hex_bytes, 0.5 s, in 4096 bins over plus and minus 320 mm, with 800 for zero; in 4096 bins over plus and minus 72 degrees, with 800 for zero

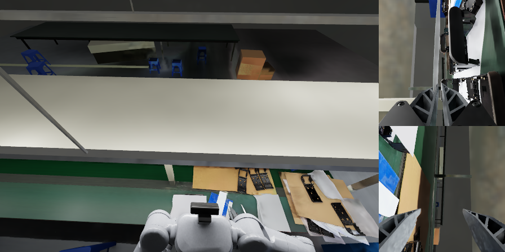R 291 1165 219, -37 7 93, -3 -100 6, 59. L -79 1272 172, 44 1 90, -1 100 0, 4. Camera 1340, 0 76 65, 100 0 0

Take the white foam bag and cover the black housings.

8008008008008008004738048197EB6D4805802B04
